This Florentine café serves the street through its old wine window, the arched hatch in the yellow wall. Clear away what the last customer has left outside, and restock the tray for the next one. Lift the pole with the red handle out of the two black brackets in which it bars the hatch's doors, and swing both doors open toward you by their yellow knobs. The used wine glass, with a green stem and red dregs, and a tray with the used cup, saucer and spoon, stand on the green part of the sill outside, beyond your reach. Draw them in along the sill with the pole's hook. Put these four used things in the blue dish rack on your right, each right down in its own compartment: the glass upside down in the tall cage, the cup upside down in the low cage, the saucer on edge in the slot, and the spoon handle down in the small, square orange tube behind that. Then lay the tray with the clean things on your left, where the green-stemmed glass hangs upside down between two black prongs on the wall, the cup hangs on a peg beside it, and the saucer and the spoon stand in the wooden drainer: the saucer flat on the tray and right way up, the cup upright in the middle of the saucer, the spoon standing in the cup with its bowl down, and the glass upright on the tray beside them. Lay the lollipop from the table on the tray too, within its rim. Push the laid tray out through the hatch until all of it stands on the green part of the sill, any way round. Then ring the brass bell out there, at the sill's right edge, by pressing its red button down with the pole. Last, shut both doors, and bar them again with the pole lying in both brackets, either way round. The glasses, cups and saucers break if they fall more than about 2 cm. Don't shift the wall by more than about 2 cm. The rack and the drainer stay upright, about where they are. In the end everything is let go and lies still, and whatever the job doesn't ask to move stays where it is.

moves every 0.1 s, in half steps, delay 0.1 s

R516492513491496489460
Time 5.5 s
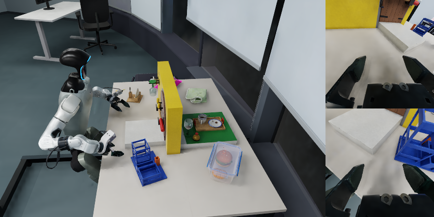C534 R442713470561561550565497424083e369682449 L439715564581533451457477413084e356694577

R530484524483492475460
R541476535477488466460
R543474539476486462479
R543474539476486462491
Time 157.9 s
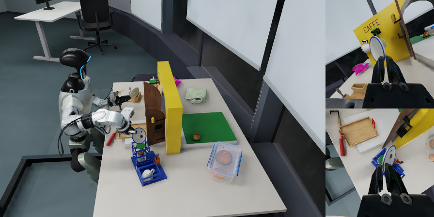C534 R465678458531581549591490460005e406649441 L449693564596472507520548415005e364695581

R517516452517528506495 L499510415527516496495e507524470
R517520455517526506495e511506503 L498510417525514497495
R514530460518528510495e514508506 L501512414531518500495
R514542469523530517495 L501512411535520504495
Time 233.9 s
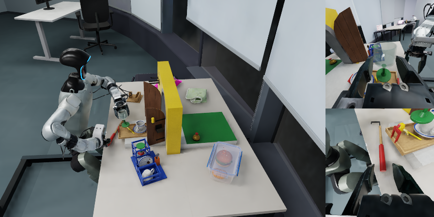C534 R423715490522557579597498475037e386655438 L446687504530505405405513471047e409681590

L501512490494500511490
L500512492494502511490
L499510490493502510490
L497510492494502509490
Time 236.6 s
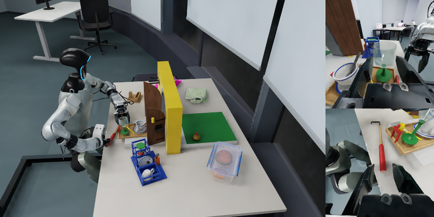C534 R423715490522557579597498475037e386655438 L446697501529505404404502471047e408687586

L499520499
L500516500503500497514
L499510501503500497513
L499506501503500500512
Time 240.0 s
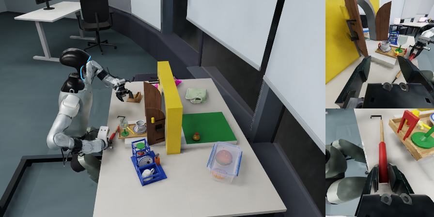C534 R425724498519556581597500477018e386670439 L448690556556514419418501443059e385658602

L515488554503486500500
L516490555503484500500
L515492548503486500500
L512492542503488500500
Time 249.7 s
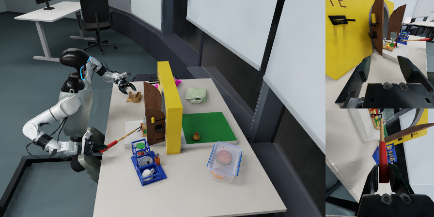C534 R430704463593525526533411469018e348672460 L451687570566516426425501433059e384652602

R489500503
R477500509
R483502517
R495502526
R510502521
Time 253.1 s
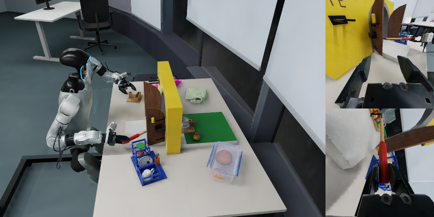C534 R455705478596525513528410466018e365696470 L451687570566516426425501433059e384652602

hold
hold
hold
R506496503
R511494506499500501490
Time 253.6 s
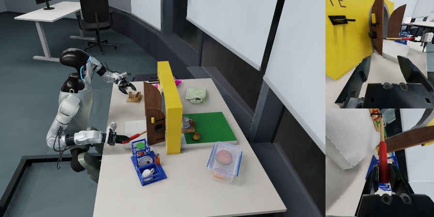C534 R456705479596525513528410466018e366697470 L451687570566516426425501433059e384652602

R516492507499502504490
R517494506499504504490
R520492505497506506490
R521492507496506504490
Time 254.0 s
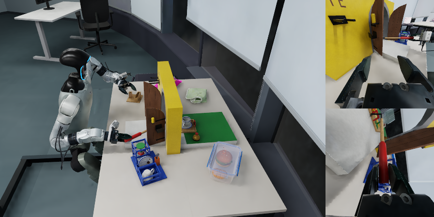C534 R459703480596527512529411466018e370699471 L451687570566516426425501433059e384652602

R526488508494506506490
R530488510494506509490
R535486512494508509490
R538486515493510510490
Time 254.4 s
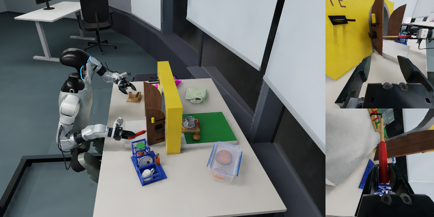C534 R465700483595530508531411467018e378702474 L451687570566516426425501433059e384652602

R540486517493510510490
R540488514492510511490
R541496515493510510490
R543500517494510509490
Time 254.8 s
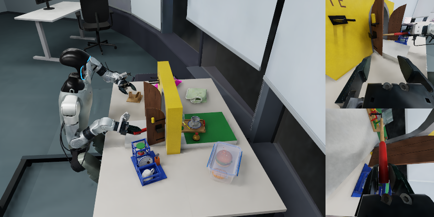C534 R472696486594534503533411468018e390704479 L451687570566516426425501433059e384652602

R544506521499510507490
R543504522497510506490
R541504521497510506490
R538504521496510504490
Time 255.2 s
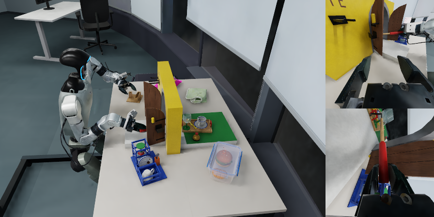C534 R479696489593536497533412466018e398704485 L451687570566516426425501433059e384652602

R534504520497508503490
R528502517497506503490
R518498510
R511498506
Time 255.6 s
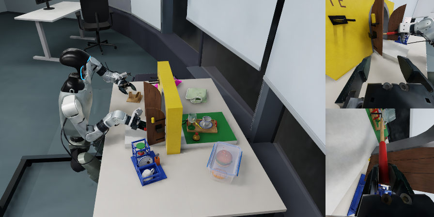C534 R484696492592538493534413465018e403702489 L451687570566516426425501433059e384652602

R497494503
R489488503
R483484503
R490484507
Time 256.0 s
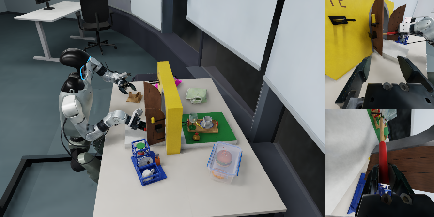C534 R482696491592539492534413465018e403702489 L451687570566516426425501433059e384652602

R492486509e501500487
R490488507e501500484
R487486507
R486488506
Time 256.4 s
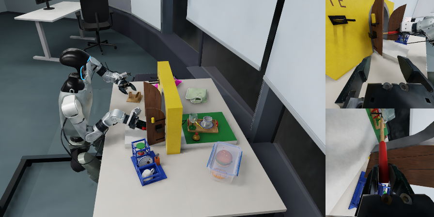C534 R480695491592539493534413464018e402703487 L451687570566516426425501433059e384652602

R492488503
R497492503
R501494504
R501496504
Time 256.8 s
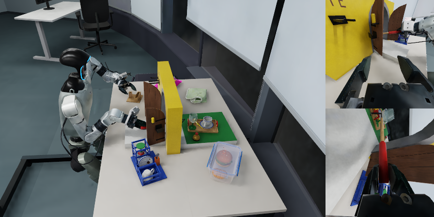C534 R479694491592539493534413464018e402703487 L451687570566516426425501433059e384652602

R501496504
R501496504
R503496503
R501496501
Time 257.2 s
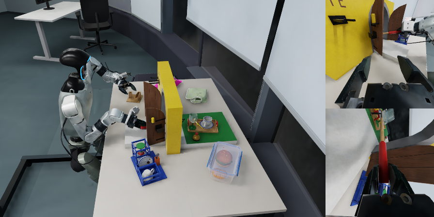C534 R479694492592539493534413465018e402703487 L451687570566516426425501433059e384652602

hold
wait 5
R499498499507498493490
R496498499514494486490
R494500500521490479490
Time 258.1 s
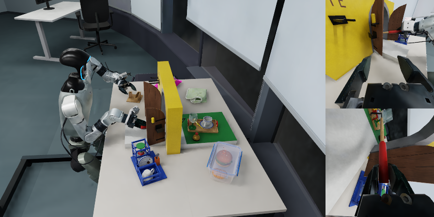C534 R479693491594535494530412464018e400703486 L451687570566516426425501433059e384652602

R494498500522488477490
R496496501517492486490
R497494503510496493490
R499496504
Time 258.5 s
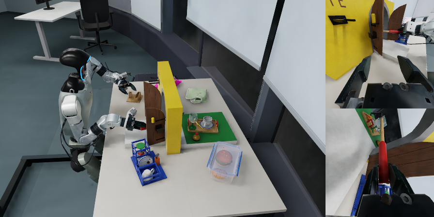C534 R478693491597526500524413458018e396704484 L451687570566516426425501433059e384652602

hold
hold
hold
hold
hold
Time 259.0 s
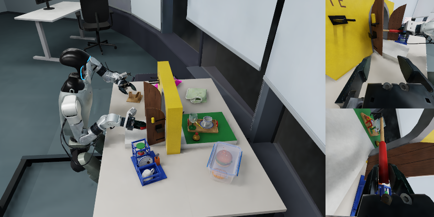C534 R478693491597525500523413457018e396704484 L451687570566516426425501433059e384652602

hold
hold
R500500500e504500490
R501496499e512496470
R500498500e522492452
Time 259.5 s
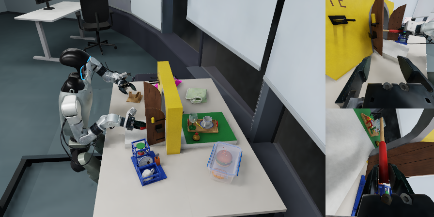C534 R478693491597526501524413457018e396704482 L451687570566516426425501433059e384652602

R501498499e521490456
Re513494476
hold
R501498496
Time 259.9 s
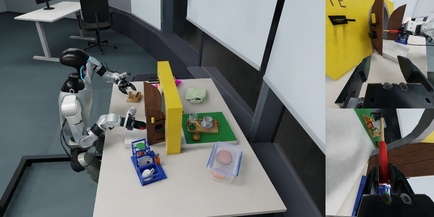C534 R478693492596526502524414456018e398703478 L451687570566516426425501433059e384652602

R501498496
hold
hold
Re515490473
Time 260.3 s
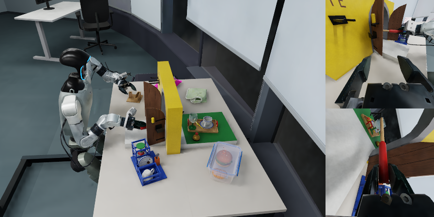C534 R478693491597526501524413456018e400702476 L451687570566516426425501433059e384652602

Re529480450
Re542468437
R496508501504500504490e543462442
R497510497e548454443
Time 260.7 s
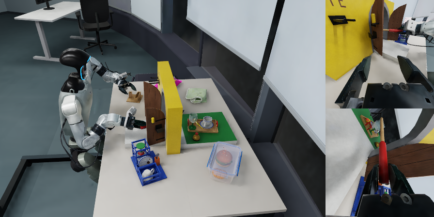C534 R478692492597525502523413455018e405699469 L451687570566516426425501433059e384652602

R499508493e552446444
R499510490496504504490e552438447
R497512486494504506490e552432450
R496514484492504506490e549426453
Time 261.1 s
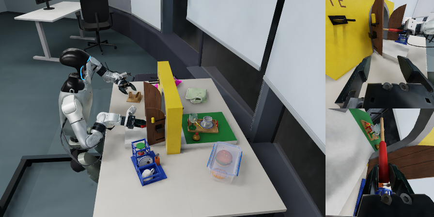C534 R479692493597524504523415453018e412691461 L451687570566516426425501433059e384652602

R496512484492504506490e546418456
R494508489490504504490e545414463
R493502487492504503490e539410469
R493498485494506500490
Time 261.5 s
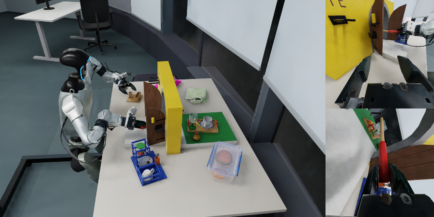C534 R479694494596527505526414457018e418681456 L451687570566516426425501433059e384652602

R494494480499508499490
R500486480500508497490
R504482482500508494490
R503486489501506496490
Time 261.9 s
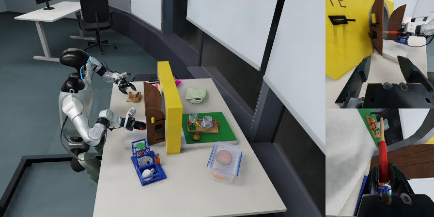C534 R478693492596526503525413457018e420676454 L451687570566516426425501433059e384652602

R499498493
R496504496
R496504496
R496504499
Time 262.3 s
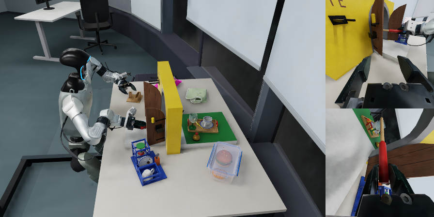C534 R478693492597525502524413456018e421675454 L451687570566516426425501433059e384652602

R497504500
hold
hold
hold
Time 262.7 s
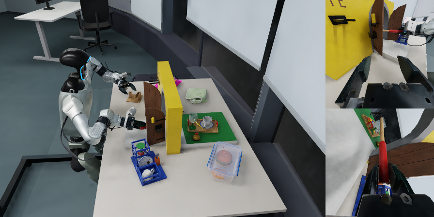C534 R478693492596526502524414456018e421675454 L451687570566516426425501433059e384652602

R496506504513506504490
R492512506526514505490
R489516506537520508490
R489514503537520508490
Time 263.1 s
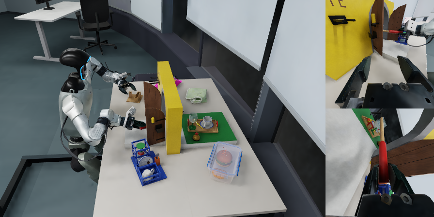C534 R477695493596529499524420444018e420679456 L451687570566516426425501433059e384652602

R489512503537520508490
R487514504537520508490
R487516507540520508490e490526516
R487516507540520508490e489524514
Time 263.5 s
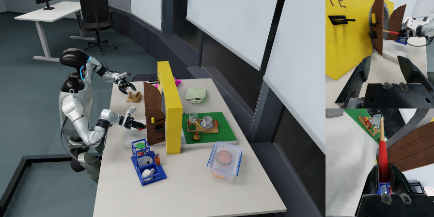C534 R475697494594534494519436426018e417686460 L451687570566516426425501433059e384652602

R486518509540520508490
R485520510540520511490
R485518510538518510490
R486518511541518510490
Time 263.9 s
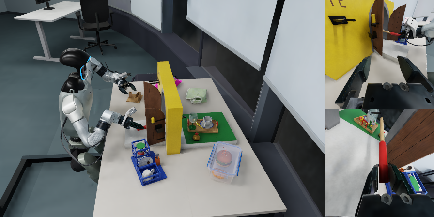C534 R473700495591539491510455411018e415691463 L451687570566516426425501433059e384652602

R492516514540516508490
R497512520540516505490
R504508521537516505490e488528541
R507508524537514505490e486528545
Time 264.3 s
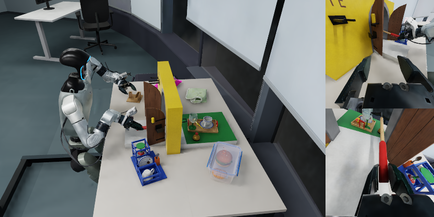C534 R472702498589545491502477403018e412695468 L451687570566516426425501433059e384652602

R511506520535516504490
R511506517534514503490
R519506524533514504490
R527506524530512504490
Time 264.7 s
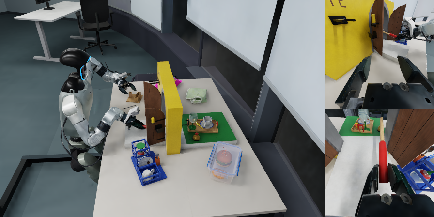C534 R475702500587549491491497400018e412697474 L451687570566516426425501433059e384652602

R536506524524510504490
R536506524520506503490
R531504520514504503490
R519504518509500503490
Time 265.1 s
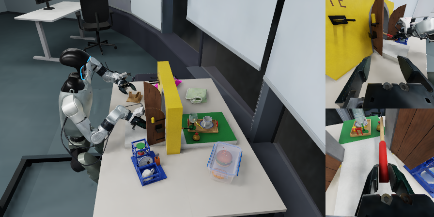C534 R481703502585552491484509402018e414697478 L451687570566516426425501433059e384652602

R514502517507498501490
R513500518507498501490
R517498520508498500490
R514498520508500500490
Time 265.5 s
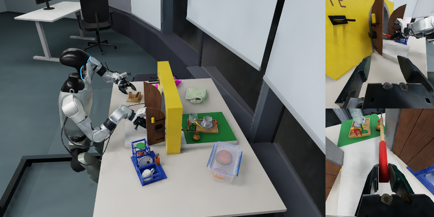C534 R484704503583554491481512402018e416696480 L451687570566516426425501433059e384652602

R514500520508500500490e506498520
R514498520507498499490
R511496517504498499490
R506496514
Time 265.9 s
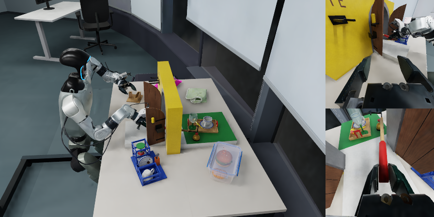C534 R487705504583555491479515403018e417695482 L451687570566516426425501433059e384652602

R502496516
R500494517503494497490
R499494518503494497490
R499492518503494497490
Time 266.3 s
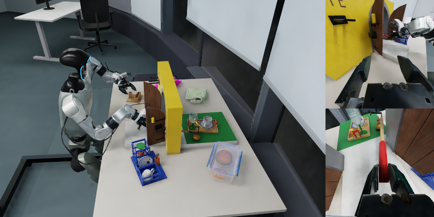C534 R487705504582556491478516404018e418695483 L451687570566516426425501433059e384652602

R499494516500494497490
R499494510
R500498506
R499498501
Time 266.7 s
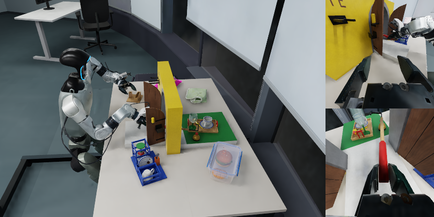C534 R487704506583555493481517403018e418695483 L451687570566516426425501433059e384652602

hold
hold
hold
hold
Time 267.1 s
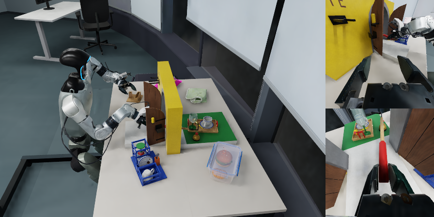C534 R487704506583555493481516403018e418695483 L451687570566516426425501433059e384652602

R500510497500500503490
R500518494
R500518494
R501520493500502506490
R501520496500502506490
R500518494
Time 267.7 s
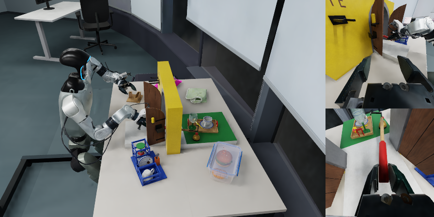C534 R487707505582557493481516403018e417695482 L451687570566516426425501433059e384652602

R500514497503502503490
R500516497503502506490
R500516497503502506490
R500512497
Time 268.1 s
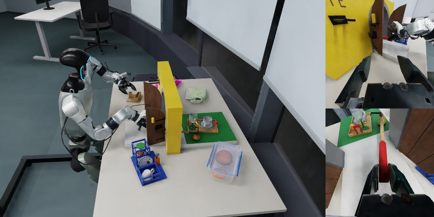C534 R488708505581558494481517403018e417695482 L451687570566516426425501433059e384652602

R499510499
R497510497
R497510497
R497510497
R497510497
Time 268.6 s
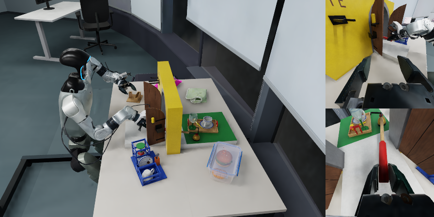C534 R488708505581558494481517403018e417695482 L451687570566516426425501433059e384652602

R497510497
R497508500
R497506500
R497506497
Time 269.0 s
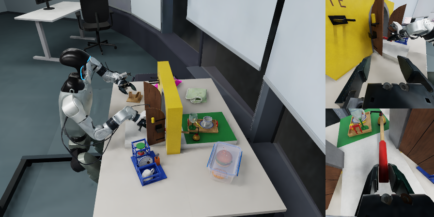C534 R488709505581558494480518403018e417695482 L451687570566516426425501433059e384652602

R499504499
hold
hold
hold
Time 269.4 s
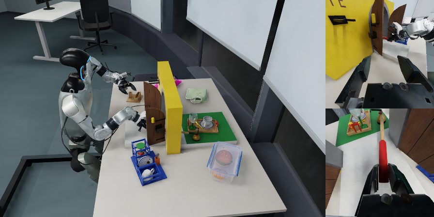C534 R487709505581559494480517404018e417696482 L451687570566516426425501433059e384652602

hold
R494480500497498494490
R490462499496498487490
R462466499494492486490
R441474498494488486490
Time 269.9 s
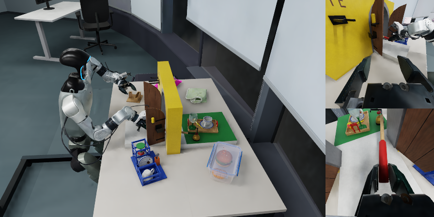C534 R485707504582557492481515403018e415697481 L451687570566516426425501433059e384652602

R451482502497488489490
R452476498496482490490
R445478491491476492490
R447476474484466496490
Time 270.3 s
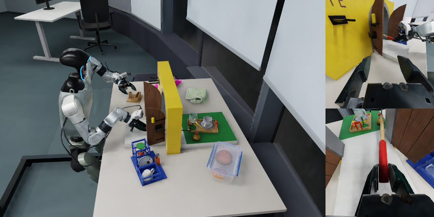C534 R474707501584555496489510401018e409699475 L451687570566516426425501433059e384652602

R463468469483460497490
R476466462482456499490
R477470461482456502490
R480472458480456500490
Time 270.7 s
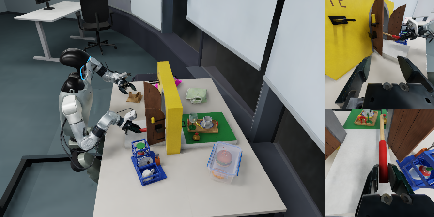C534 R468703493583555508512496401018e405695462 L451687570566516426425501433059e384652602

R480472458480458500490
R480472455480460497490
R478470454479460496490
R481466448476462490490
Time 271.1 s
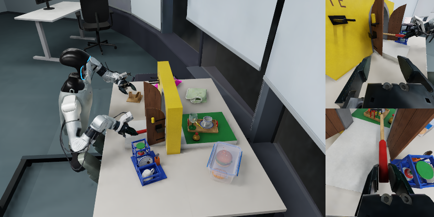C534 R463701486577560522538485409018e400685449 L451687570566516426425501433059e384652602

R485462444474464483490
R488456446476466476490
R491450449474464472490
R491444449473464468490e421440481
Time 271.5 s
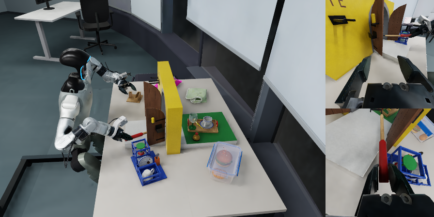C534 R457701475573562529554472421018e387675441 L451687570566516426425501433059e384652602

R491444446470462465490
R485444441469464463490
R478444437469464461490
R485456455477476472490
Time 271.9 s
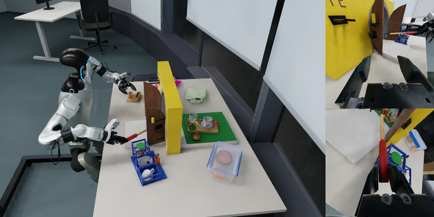C534 R453695465576555535562453437018e374669441 L451687570566516426425501433059e384652602

R478460454477480475490
R468466449480482478490
R457466432477484475490
R454466433477484475490 L523510486500504500460
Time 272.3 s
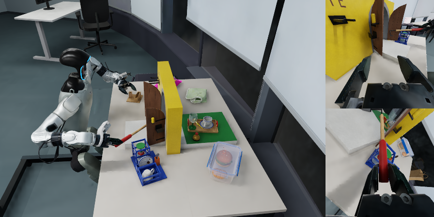C534 R448691456580547537560440448018e365670444 L451687570566516426425501433059e385654602

R451466433477486475490 L546518470500508500460
R450468431480488475490 L563528461501510499460
R464474451484492482490 L545526477504506501473
R470474445486496483490 L545526477506506503486
